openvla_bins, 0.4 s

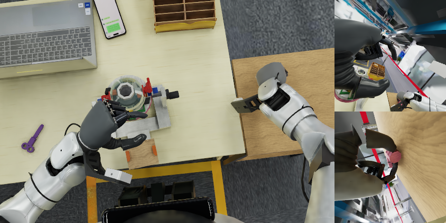R 332 -76 1257, 53 15 83, -6 -97 21, 25, tips 67 96 114, 67 124 144, 46 91 76, 21 106 83, 1 113 79. L -57 31 860, 91 -19 36, -8 79 60, 49, tips 61 -96 112, 58 -146 127, 32 -104 59, 13 -114 66, -8 -116 61. Camera 1233, 0 -20 -98

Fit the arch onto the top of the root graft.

128 126 117 129 128 128 0 128 128 128 128 128 128 128 128 128 128 128 128 128 128 128 128 128 128 128 128 128 128 128 128 128 128 128 128 128 128 128 128 128 128 128 128 128
